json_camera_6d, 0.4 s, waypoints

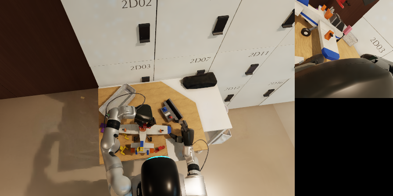R 143 164 1061, -87 -38 33, 27 -91 -32, 73, tips -33 40 131, -34 123 127, -56 43 54. L -12 138 981, 1 61 79, 100 2 -2, 16, tips 6 72 129, 2 94 130, 43 42 58. Camera 1115, 0 -47 -88
{"right": {"position": [0.143, 0.164, 1.061], "rotation": [-0.421, 0.190, -0.887, 0.273, -0.906, -0.324], "gripper": 0.073, "thumb": [-0.033, 0.040, 0.131], "index": [-0.034, 0.123, 0.127], "middle": [-0.056, 0.043, 0.054]}, "left": {"position": [-0.012, 0.138, 0.981], "rotation": [0.034, -0.792, 0.609, 0.999, 0.024, -0.025], "gripper": 0.016, "thumb": [0.006, 0.072, 0.129], "index": [0.002, 0.094, 0.130], "middle": [0.043, 0.042, 0.058]}}

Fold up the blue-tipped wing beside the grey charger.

{"right": {"position": [0.130, 0.149, 1.040], "rotation": [-0.429, 0.185, -0.884, 0.263, -0.911, -0.318], "gripper": 0.079, "thumb": [-0.033, 0.040, 0.131], "index": [-0.034, 0.123, 0.127], "middle": [-0.056, 0.043, 0.054]}, "left": {"position": [-0.012, 0.138, 0.981], "rotation": [0.034, -0.793, 0.609, 0.999, 0.025, -0.024], "gripper": 0.000, "thumb": [0.006, 0.072, 0.129], "index": [0.002, 0.094, 0.130], "middle": [0.043, 0.042, 0.058]}}
